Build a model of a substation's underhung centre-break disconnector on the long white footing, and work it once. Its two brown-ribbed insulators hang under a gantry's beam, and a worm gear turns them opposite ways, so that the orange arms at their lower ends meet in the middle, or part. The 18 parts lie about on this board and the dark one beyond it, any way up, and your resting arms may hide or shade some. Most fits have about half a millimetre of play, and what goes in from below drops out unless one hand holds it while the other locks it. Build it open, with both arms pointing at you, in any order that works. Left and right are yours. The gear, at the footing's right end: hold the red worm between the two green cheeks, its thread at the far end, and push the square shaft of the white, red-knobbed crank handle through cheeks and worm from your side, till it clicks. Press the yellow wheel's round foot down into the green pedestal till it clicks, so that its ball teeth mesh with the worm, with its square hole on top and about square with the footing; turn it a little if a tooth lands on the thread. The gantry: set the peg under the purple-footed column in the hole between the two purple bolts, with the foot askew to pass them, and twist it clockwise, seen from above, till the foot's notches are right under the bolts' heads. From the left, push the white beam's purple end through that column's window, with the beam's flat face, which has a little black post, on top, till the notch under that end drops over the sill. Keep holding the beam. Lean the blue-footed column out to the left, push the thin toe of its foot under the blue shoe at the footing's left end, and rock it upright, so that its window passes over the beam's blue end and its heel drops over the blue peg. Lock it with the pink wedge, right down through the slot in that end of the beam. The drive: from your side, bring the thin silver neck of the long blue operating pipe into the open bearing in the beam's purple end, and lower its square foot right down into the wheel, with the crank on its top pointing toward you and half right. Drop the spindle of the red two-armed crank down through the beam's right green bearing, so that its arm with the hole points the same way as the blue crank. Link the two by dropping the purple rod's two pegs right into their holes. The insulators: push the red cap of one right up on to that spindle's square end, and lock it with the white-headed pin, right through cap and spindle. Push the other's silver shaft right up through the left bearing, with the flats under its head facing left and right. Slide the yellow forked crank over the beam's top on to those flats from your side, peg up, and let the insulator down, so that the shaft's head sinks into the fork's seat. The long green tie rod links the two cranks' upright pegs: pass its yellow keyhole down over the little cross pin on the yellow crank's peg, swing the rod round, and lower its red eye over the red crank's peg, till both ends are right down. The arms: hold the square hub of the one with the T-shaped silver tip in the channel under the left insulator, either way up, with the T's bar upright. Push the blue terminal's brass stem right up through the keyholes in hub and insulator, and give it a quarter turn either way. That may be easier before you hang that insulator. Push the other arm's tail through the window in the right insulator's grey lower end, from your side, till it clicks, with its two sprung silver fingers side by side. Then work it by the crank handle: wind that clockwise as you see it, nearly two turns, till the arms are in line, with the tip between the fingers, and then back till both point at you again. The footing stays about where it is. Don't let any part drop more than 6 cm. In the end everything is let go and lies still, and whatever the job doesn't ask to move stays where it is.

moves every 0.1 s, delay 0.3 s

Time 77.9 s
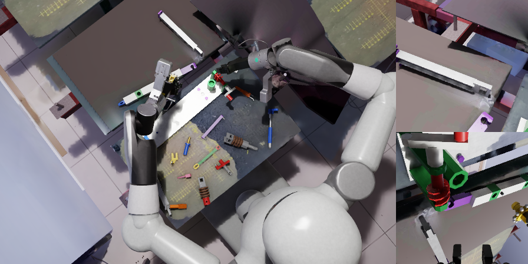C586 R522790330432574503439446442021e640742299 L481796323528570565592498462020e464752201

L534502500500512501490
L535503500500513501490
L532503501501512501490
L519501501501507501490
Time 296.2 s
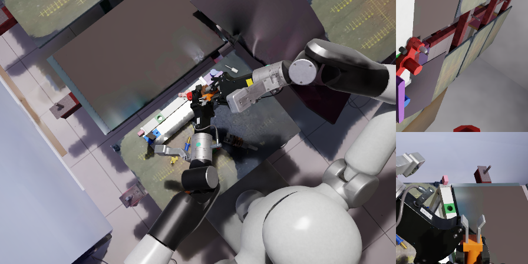C586 R509720292420559487460465585015e636708292 L505740300503529596443422526038e463698173

R501505503
R501503502
R500503502
R500503502
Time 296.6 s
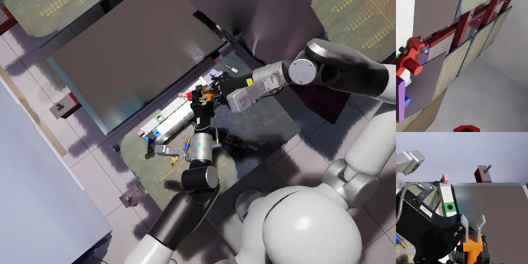C586 R509720292420558487460465585015e636709292 L505740300503529596443422526038e463698173

R500503502
R500503502
R500503502
R500503502
R500503502
R500503501
R500502501
R500502501
R501502501
R501502501
R500502501
R500502501
R500502501
R500501501
R500501501
R503506503499501499490
R505509506
R506512508
R506514506498500499490 L499498500
R505512504 L498498501
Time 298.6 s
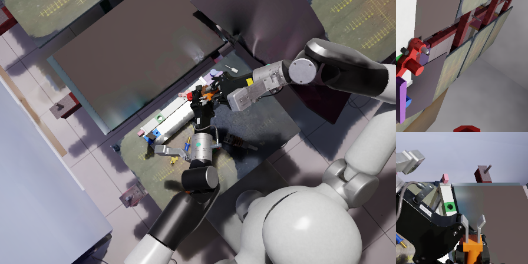C586 R510721294420558487461465585015e637709292 L505741300503530595443422526038e463698173

R505513503 L497497501
R505513502 L496496502
R505514503498499498490 L496495502
R505513502498499497490 L495494502
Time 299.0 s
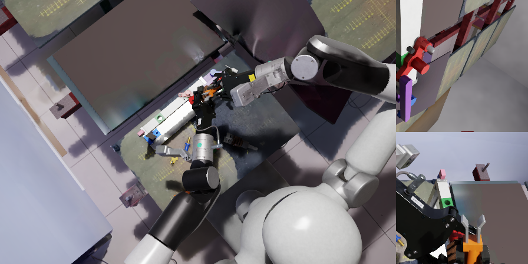C586 R511723296419557487461465585015e638711293 L506742299504531595443423528038e463698173

R505514503498500497490 L494493502
R504511503 L494492501
R504512504 L493492501
R504511503 L492491501
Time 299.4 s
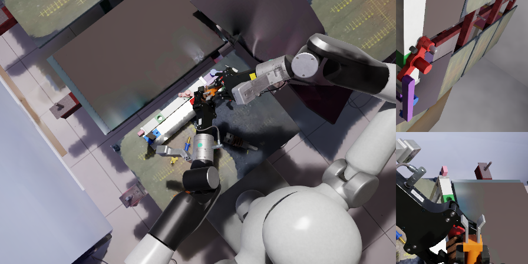C586 R512725297419557485460465585015e639712293 L507742299505531595443423528039e463698173

R504510503 L492491502
R503510503 L492490503502498500490
R503509503 L491490503502498500490
R503509502 L491490503503498500490
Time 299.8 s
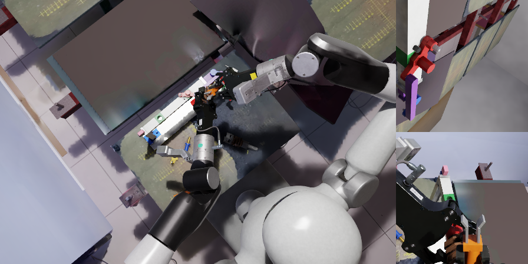C586 R512726297419557485460465585015e639713293 L507743299505532595443423529038e463698173

R503508502 L491490503503498501490
R503508502 L491490503503498501490
R503509502 L491490503503497500490
R503509502 L491490503503497500490
